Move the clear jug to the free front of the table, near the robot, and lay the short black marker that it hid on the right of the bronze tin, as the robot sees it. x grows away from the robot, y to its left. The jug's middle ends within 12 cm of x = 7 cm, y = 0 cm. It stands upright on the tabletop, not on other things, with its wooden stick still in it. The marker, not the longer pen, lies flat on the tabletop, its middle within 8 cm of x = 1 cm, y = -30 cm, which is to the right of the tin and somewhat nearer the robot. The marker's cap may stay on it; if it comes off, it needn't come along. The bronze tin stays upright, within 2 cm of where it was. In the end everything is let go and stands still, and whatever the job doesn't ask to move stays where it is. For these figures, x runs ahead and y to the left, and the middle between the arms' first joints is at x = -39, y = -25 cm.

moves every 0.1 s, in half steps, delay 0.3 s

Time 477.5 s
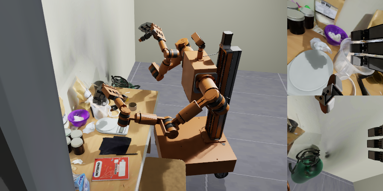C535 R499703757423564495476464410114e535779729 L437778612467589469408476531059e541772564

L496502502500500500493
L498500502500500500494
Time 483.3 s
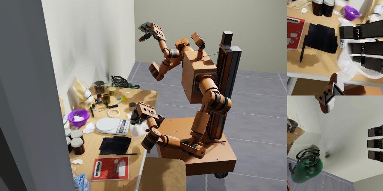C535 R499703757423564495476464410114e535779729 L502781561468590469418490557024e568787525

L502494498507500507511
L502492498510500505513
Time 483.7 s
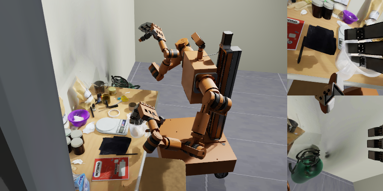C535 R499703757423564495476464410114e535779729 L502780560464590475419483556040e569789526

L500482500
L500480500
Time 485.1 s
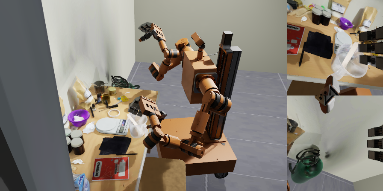C535 R499703757423564495476464410114e535779729 L502768560462590478419479555099e565785524

hold
hold
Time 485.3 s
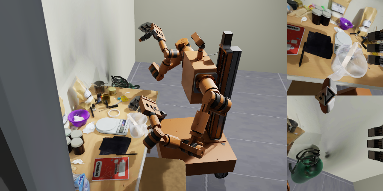C535 R499703757423564495476464410114e535779729 L502768560462590478419479555115e565785524

hold
hold
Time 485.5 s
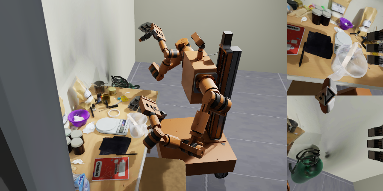C535 R499703757423564495476464410114e535779729 L502768560462590478419479555115e565785524

L498498502e498498500
L493494507502498498500e498498502
L486490515506498497500e496498504
L480486520508496497500e495498506
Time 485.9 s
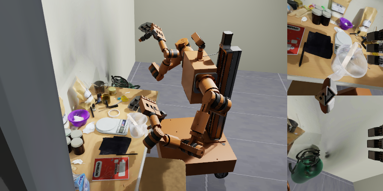C535 R499703757423564495476464410114e535779729 L502767560462590478419479555115e565785524

L475480526510494497500e493500507
L468476533515492495500e493500509
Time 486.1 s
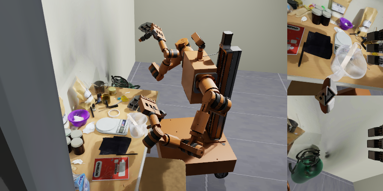C535 R499703757423564495476464410114e535779729 L501767561462590479419479554115e565784524

L464472538517490494500e491500511
L459468542519490492500e489498513
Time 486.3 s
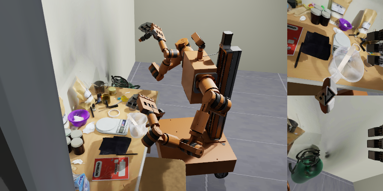C535 R499703757423564495476464410114e535779729 L499765563464591481417478552115e564784525

L453464545519490492500e486496515
L451460549521488490500e486496515
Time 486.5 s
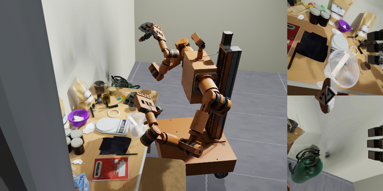C535 R499703757423564495476464410114e535779729 L495762567466593485415477548115e563784526

L446458553523486488500e488498517
L442456554525486489500e486496519
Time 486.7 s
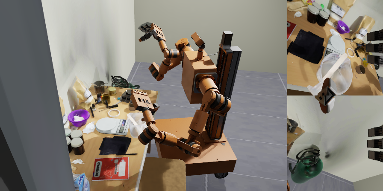C535 R499703757423564495476464410114e535779729 L491759572470595491413476543115e562784528

L442454554525486489500e486496519
L440452556528486487500e484494518
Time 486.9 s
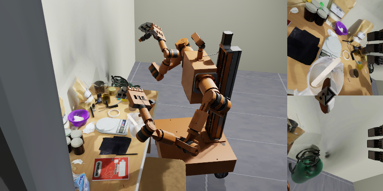C535 R499703757423564495476464410114e535779729 L485754577474597498410477537115e561783529

L438452556528484487500e484494520
L436452554528484487500e484492520
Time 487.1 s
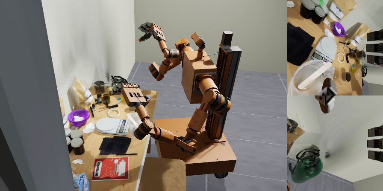C535 R499703757423564495476464410114e535779729 L479749583479598506407478530115e559783531

L436452554528484487500e484490520
L438452554528484487500e484490522
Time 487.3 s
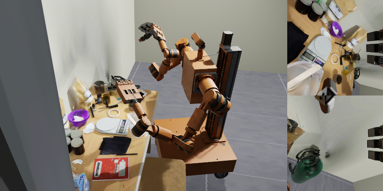C535 R499703757423564495476464410114e535779729 L472744589483597515404480522115e557782533

L438454552528484487500e484490522
L439458550528482485500e484490522
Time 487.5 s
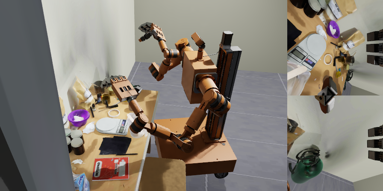C535 R499703757423564495476464410114e535779729 L466739595487596524402484514115e556782535

L441460548528482487500e484490520
L443462544527482489500e484488520
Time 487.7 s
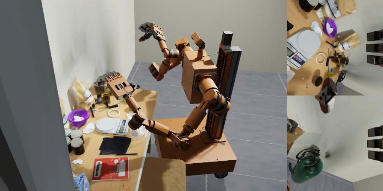C535 R499703757423564495476464410114e535779729 L459734601491594534401488507115e554781538

L447462543527482489500e484488520
L450464539525482489500e484486522
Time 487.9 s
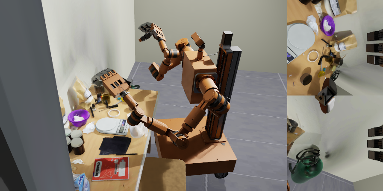C535 R499703757423564495476464410114e535779729 L452730606494590543400493499115e552780540

L454468535525482491500e484486520
L458472532523482492500e486486519
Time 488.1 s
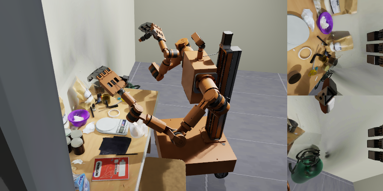C535 R499703757423564495476464410114e535779729 L446726611494585552400498492115e550778542

L467472529523482492500e486486519
L469474523521480496500e488486519
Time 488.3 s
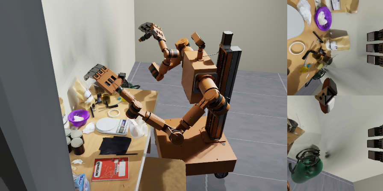C535 R499703757423564495476464410114e535779729 L441722615494580560401504485115e549777545

L476474522523484496500e488486519
L476478518518482498500e488484519
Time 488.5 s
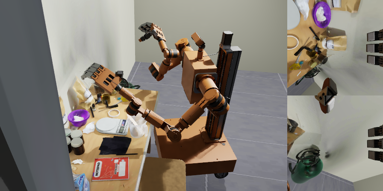C535 R499703757423564495476464410114e535779729 L437719619492575566403508479115e547775547

L482478514518482498500e488484517
L489480511518484500500e490486515
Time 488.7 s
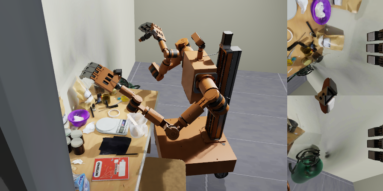C535 R499703757423564495476464410114e535779729 L434716621489569572404512474115e546774549

L493480509516484502500e490486515
L495482506514484503500e491486513
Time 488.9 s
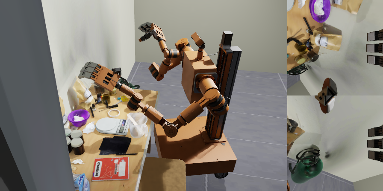C535 R499703757423564495476464410114e535779729 L431714623485564575407515468115e545772550

L498482504514486503500e491488511
L500484502512488503500e493488511
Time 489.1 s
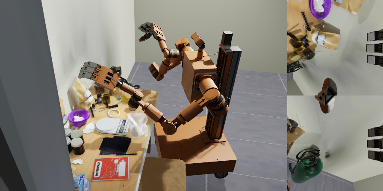C535 R499703757423564495476464410114e535779729 L430712624480558579409518464115e544771552

L504484502512490503500e493490509
L506488501510490503500e495490510
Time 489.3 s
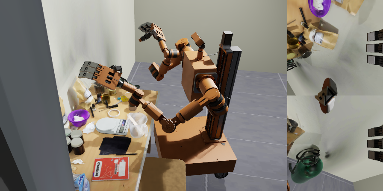C535 R499703757423564495476464410114e535779729 L430710625475554580411519460115e543769553

L506490499508490505500e495492508
L504490498508492505500e495492506
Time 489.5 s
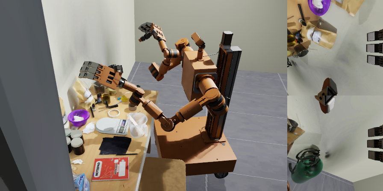C535 R499703757423564495476464410114e535779729 L430708625471550582412520457115e542768555

L504492500506494503500e497494506
L504494500e498496504
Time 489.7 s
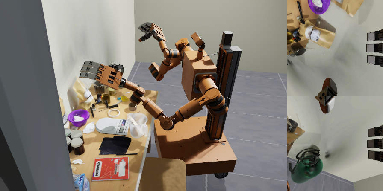C535 R499703757423564495476464410114e535779729 L431707625467547582414520454115e541767555

L502496500e500498502
Le500500500
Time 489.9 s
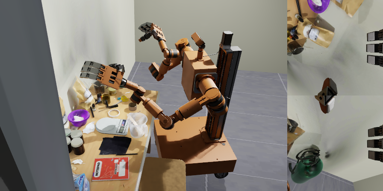C535 R499703757423564495476464410114e535779729 L431706625464544582414520452115e541766556

hold
hold
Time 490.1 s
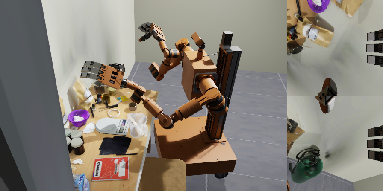C535 R499703757423564495476464410114e535779729 L431706625463543582415520452115e541766556

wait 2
L493516505502498496500e501504510
L472558517509498487500e501510532
L452610535515498473500e502516557
L446658555518496462500e506518577
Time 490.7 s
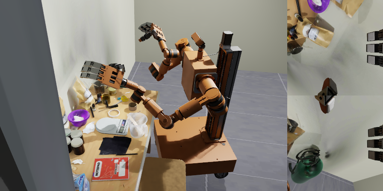C535 R499703757423564495476464410114e535779729 L431706625463543582415521451115e541766557

L457686568519492456500e511518592
L474698574517490455500e516516596
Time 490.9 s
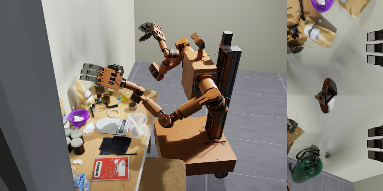C535 R499703757423564495476464410114e535779729 L427713627465542584417528452115e541767561

L495692570514490457500e521512593
L512668562510490463500e522508581
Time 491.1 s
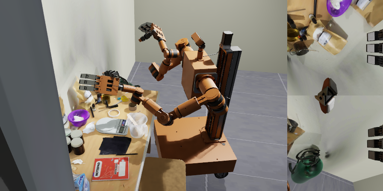C535 R499703757423564495476464410114e535779729 L421732633470541586424544452115e542769570

L521628548507492473500e520504562
L517576530504496482500e512502537
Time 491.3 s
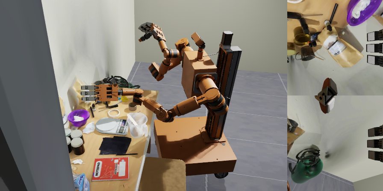C535 R499703757423564495476464410114e535779729 L419753641473541587434559453115e543770580

L507528513503498494500e504500517
L502504502
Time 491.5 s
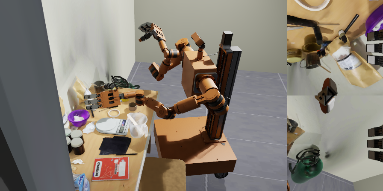C535 R499703757423564495476464410114e535779729 L421771647476541588444568453115e546771588

hold
hold
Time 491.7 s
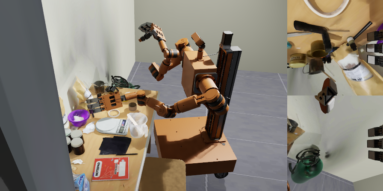C535 R499703757423564495476464410114e535779729 L422778650477541588449572453115e547772591

hold
L494510499498504500500
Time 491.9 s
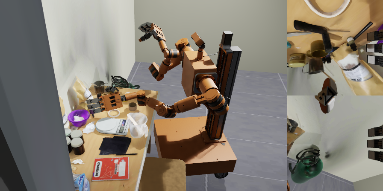C535 R499703757423564495476464410114e535779729 L422778650476541588449572453115e547772592

L488520497496508500500
L490518497496508500500
L496522496496506500500
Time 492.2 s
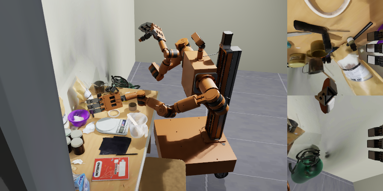C535 R499703757423564495476464410114e535779729 L422778650477541588448572453115e547772591

L498526498494506499500
L498526498494504499500
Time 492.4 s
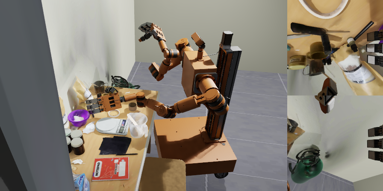C535 R499703757423564495476464410114e535779729 L421780650479542588447571454115e547772590

L510512503498500500500
L521502510502496500500
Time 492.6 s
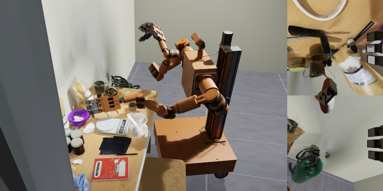C535 R499703757423564495476464410114e535779729 L421782649481544588446570454115e546772589

L517502510
L517498506504492500500
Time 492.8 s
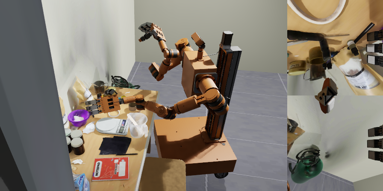C535 R499703757423564495476464410114e535779729 L421784649482545587445569453115e547773588

L520496502504490498500
L514498501502494498500
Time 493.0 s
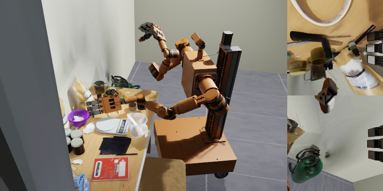C535 R499703757423564495476464410114e535779729 L423784650481545587446569452115e547774589

L512498503504494500500
L514498505502494500500
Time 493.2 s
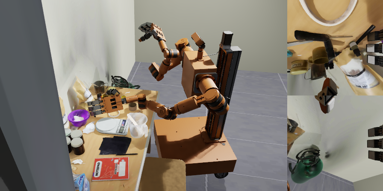C535 R499703757423564495476464410114e535779729 L425784650478544587448570452115e548774590

L514498503502496498500
L512498503502496498500
